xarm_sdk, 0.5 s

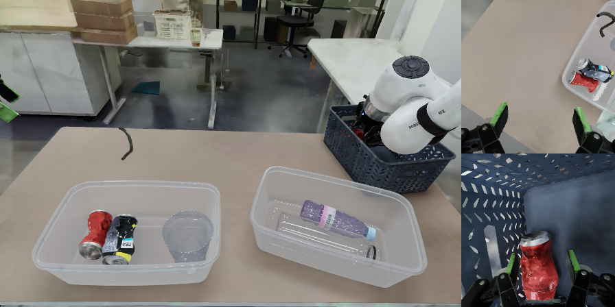R 660 -444 57, 51 -16 -85, -86 -12 -49, 68. L 388 419 270, 17 -47 -87, -88 -47 8, 83. Camera -94 20 545, 79 -4 -61, -2 -100 4
right.set_servo_cartesian([660.0, -443.6, 56.6, -149.8, -11.4, -88.9])
right.set_gripper_position(689)
left.set_servo_cartesian([388.0, 419.1, 270.2, 174.6, -29.5, -59.1])
left.set_gripper_position(845)

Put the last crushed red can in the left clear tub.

right.set_servo_cartesian([670.7, -451.2, 29.8, -156.6, -10.5, -87.0])
right.set_gripper_position(682)
left.set_servo_cartesian([388.0, 419.1, 270.2, 174.5, -29.5, -59.2])
left.set_gripper_position(846)
